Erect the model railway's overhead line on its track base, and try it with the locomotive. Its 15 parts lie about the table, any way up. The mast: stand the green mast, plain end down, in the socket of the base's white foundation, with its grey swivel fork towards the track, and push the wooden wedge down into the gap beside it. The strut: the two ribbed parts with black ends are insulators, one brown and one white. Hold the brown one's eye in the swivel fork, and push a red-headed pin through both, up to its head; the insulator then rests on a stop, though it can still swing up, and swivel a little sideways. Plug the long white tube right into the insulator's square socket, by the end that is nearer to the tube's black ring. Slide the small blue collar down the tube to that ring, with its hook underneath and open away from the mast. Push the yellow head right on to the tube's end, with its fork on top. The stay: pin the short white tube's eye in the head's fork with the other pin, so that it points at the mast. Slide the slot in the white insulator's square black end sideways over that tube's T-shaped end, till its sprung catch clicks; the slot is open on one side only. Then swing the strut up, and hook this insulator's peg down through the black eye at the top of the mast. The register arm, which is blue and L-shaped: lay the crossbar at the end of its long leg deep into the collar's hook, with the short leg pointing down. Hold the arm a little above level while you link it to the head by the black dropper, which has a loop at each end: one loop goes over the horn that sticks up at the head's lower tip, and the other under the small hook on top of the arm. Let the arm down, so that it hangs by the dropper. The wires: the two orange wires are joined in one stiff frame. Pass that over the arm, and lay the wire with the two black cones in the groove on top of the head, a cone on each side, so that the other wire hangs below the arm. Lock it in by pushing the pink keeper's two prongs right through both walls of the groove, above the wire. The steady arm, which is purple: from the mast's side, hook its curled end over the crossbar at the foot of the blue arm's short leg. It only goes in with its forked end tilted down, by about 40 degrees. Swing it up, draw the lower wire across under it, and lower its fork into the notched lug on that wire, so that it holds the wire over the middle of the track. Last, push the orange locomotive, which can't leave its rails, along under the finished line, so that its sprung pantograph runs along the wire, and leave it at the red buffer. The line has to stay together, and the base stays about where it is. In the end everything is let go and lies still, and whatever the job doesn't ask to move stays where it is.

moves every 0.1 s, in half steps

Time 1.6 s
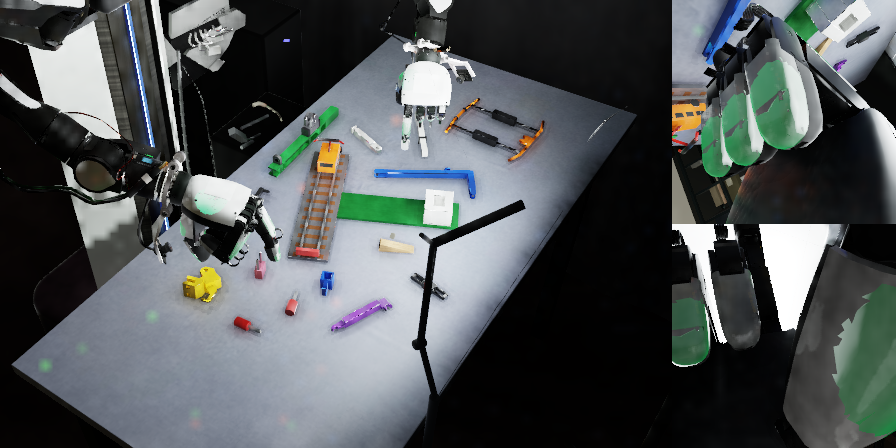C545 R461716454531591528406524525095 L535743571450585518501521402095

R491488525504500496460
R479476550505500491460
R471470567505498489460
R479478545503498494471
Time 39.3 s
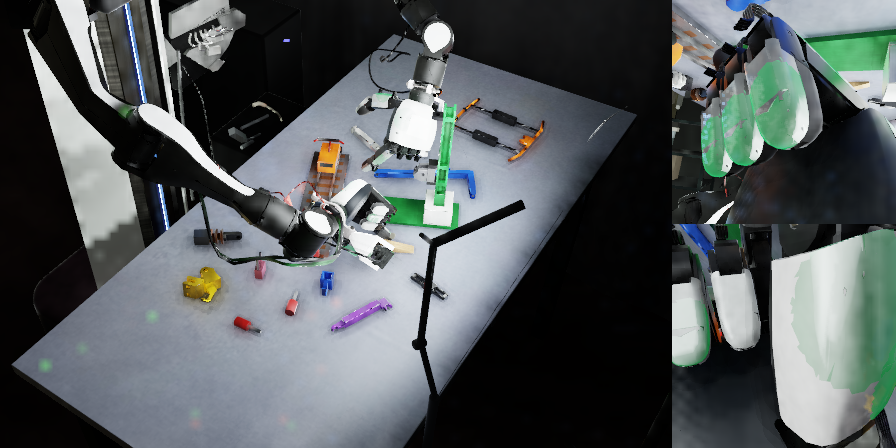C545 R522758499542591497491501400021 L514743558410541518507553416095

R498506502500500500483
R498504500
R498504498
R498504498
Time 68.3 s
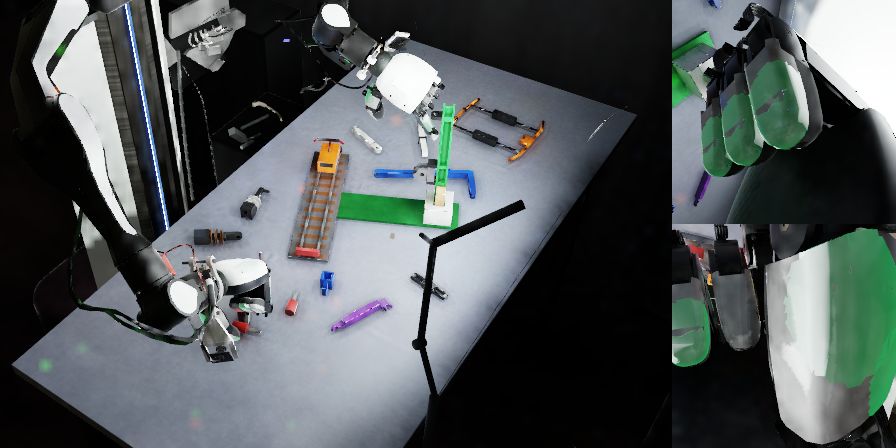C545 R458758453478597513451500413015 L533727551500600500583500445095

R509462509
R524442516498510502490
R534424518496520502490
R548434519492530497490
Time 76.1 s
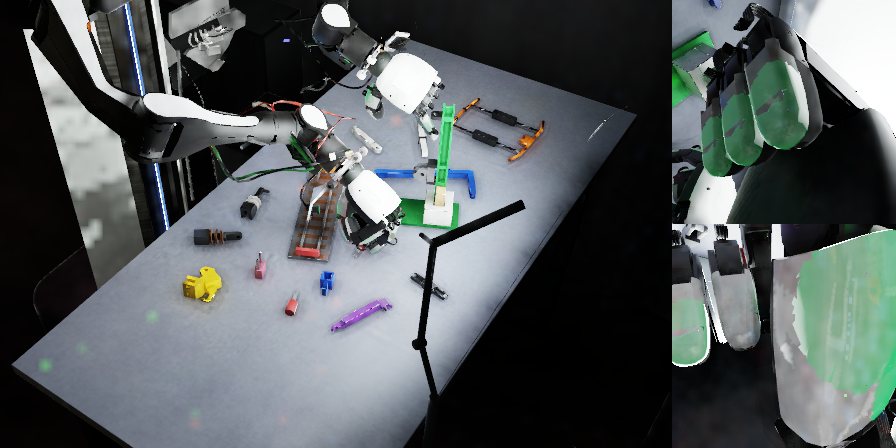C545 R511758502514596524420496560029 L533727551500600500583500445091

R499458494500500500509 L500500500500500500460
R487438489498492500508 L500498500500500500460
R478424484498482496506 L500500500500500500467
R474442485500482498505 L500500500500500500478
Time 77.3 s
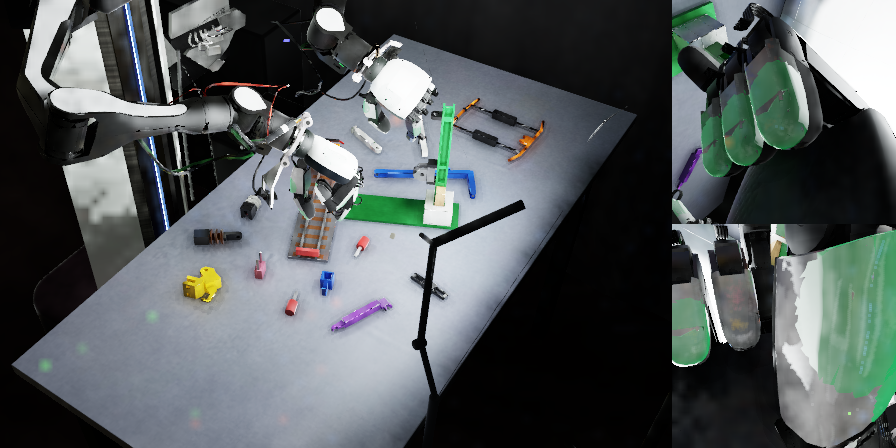C545 R493738500502598519401500512033 L527729544494599488586499449036

R462492500496472500500 L457514440481498510500
R466494502496474500500 L460514446483498510500
R466496500496474500500 L460514442481500510500
R464496502496472500500 L461516438479500510500
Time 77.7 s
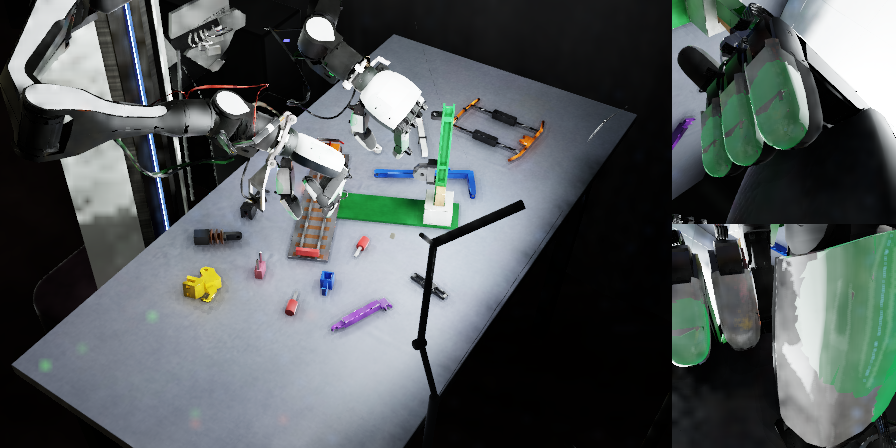C545 R487737500499599516400500493033 L520731533487596473587498451036

R466498502496474500500 L468514445483500508500
R468498499496474500500 L468516441481500506500
R468498499496472500500 L469518433477500507500
R470500501496476500500 L472518441481504506500
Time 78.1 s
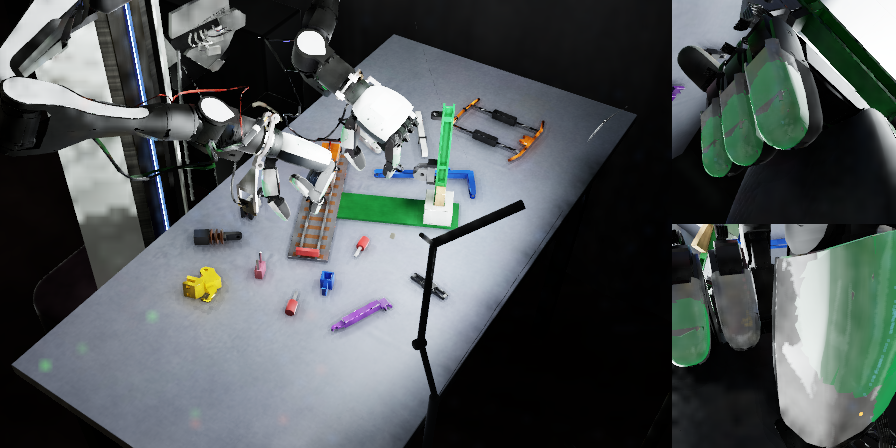C545 R482737501497599512403500474033 L515733522483589459588495453036

R468500501496474500500 L474524440481504508500
R466500502496470498500 L477528434479502510500
R470500503498476500500 L482528444483502508500
R468500499498474500500 L484534441483502512500
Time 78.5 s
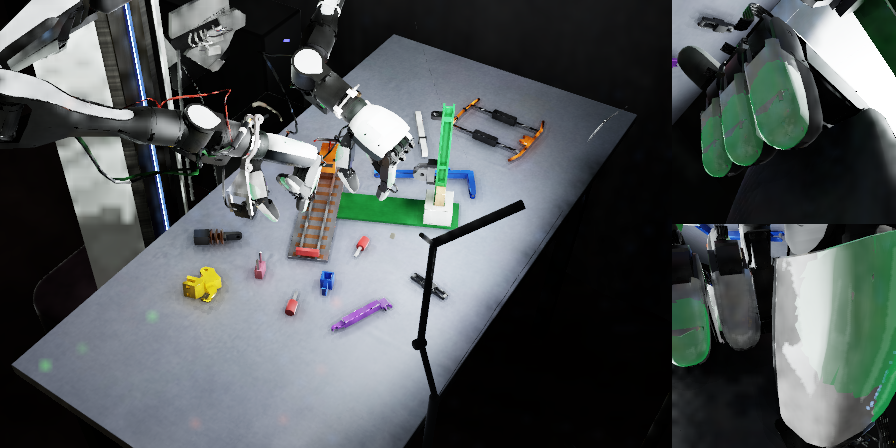C545 R477737501496600508410499457033 L513737511478581446589494454036

R464498502498468498500 L485542437482500518500
R470498501498474498500 L489536453488500515500
R470498499498476498500 L492550467493500511500
R468498501496474496500 L495564470493498511500
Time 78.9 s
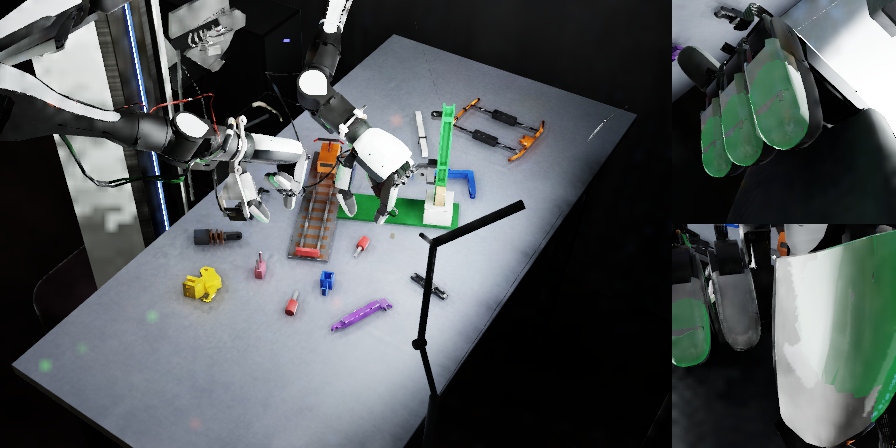C545 R472737502497600504420500440033 L512745503471573438590498456036

R468500503498476498500 L496568478495500509500
R464498504500472496500 L493542489
R460498502497464494500 L491516493
R452498501499462494500 L496504496
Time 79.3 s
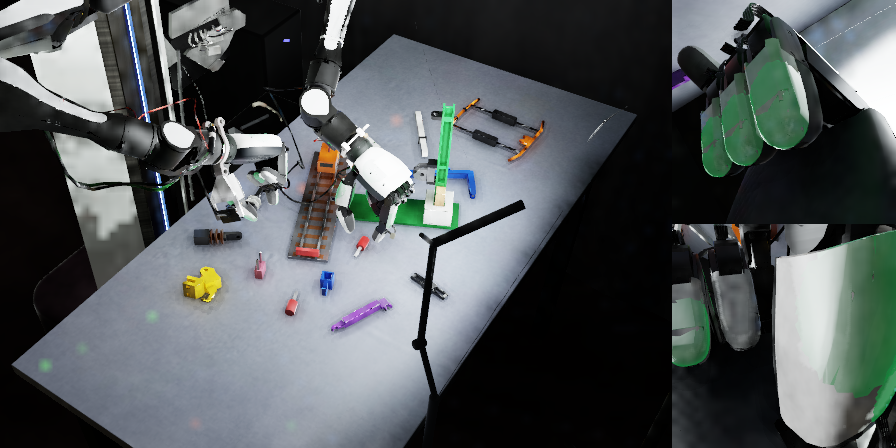C545 R465737503500600502435501424034 L511752501469571437590501456036

R452496499497462492500
R449496497499464492500
R450496499499462490500
R447498498497462490500
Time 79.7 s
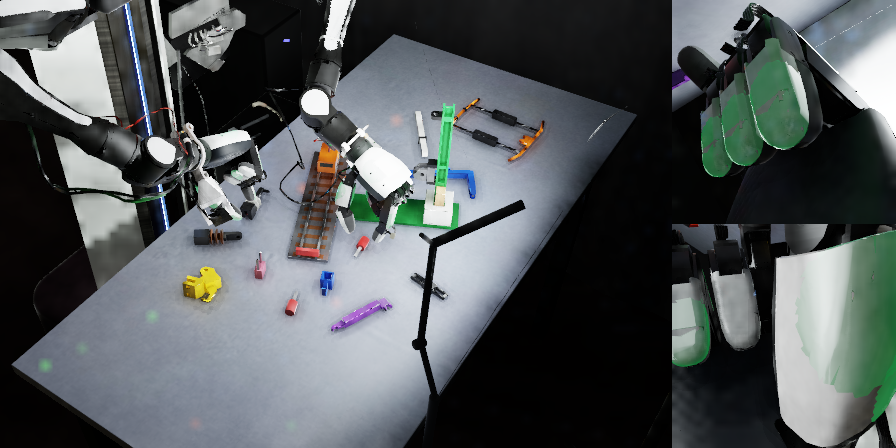C545 R456736504507600501459504409034 L511752501469571437590500456036

R447502498497464490500
R445508496497464488500
R443512496497464488500
R441524496497466488500
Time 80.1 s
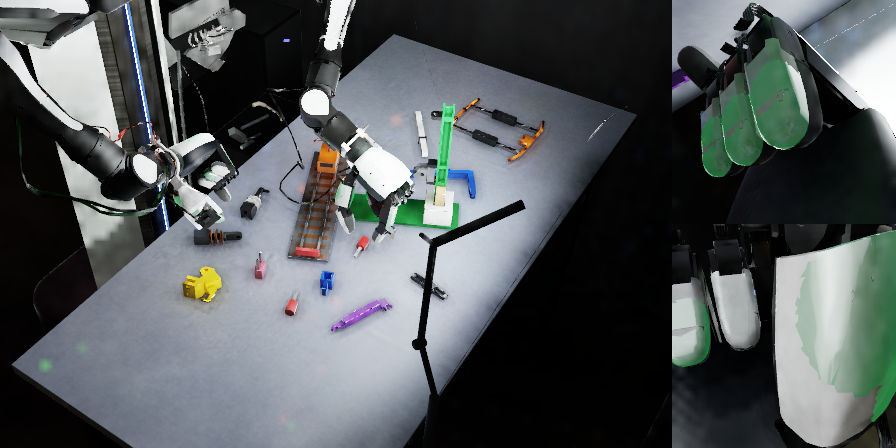C545 R446738504518598501485504401034 L511752501469571437590500456036

R445528496495468488500
R457526497498480496500
R474526499500488498500
R484528502500492498500
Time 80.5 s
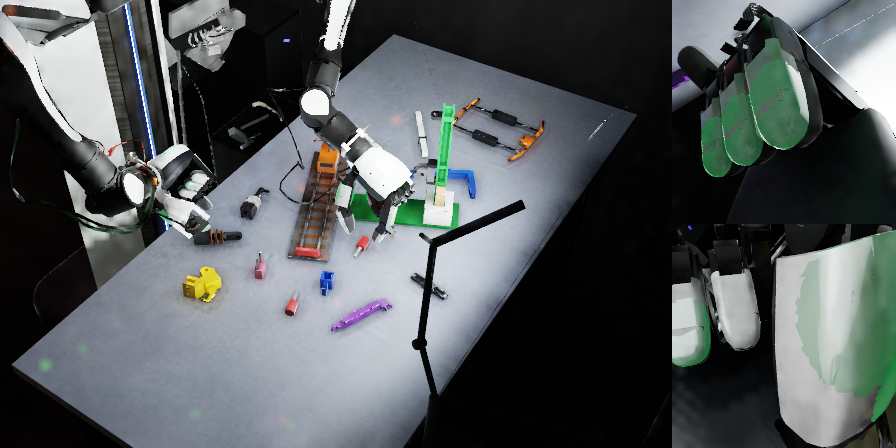C545 R439743503523597501498501400034 L511752501469571437590500456036

R486530501500492498500
R488526503500494498500
R490522501500496500500
R492518501500496500500
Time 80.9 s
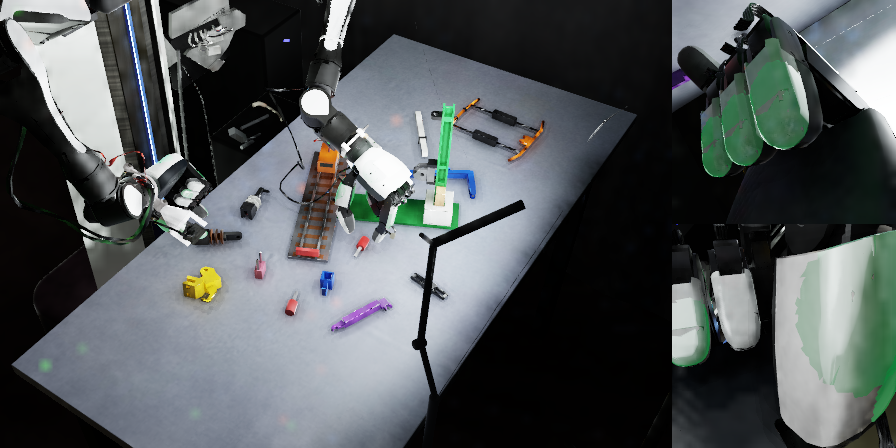C545 R437747504524597501502501400034 L511752501469571437590500456036

R494516501500496498500
R492514501
R492514501500496498500
R494510501
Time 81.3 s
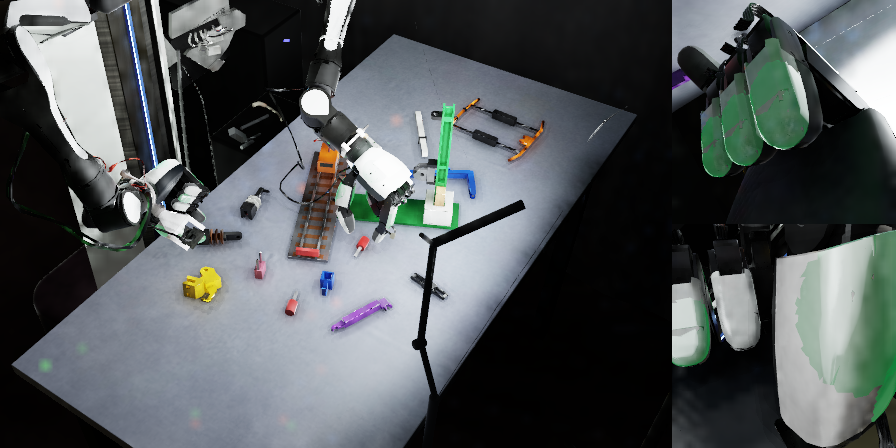C545 R436750503526597501505500400034 L511752501469571437590500456036

R498506500
hold
hold
hold
R502512502 L500512500
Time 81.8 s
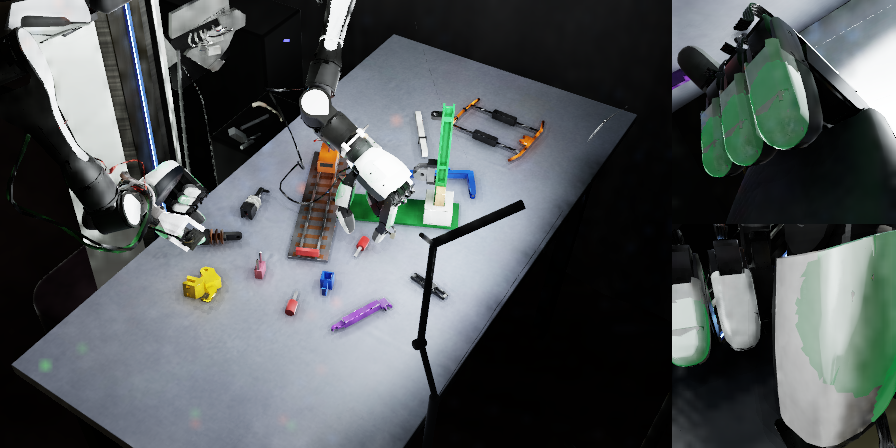C545 R436751503526597502505500400034 L511752501469571437590500456036

R502520502 L500520500500498500500
R502524502 L500524500
R502522502 L496522500
R502518502 L498518500
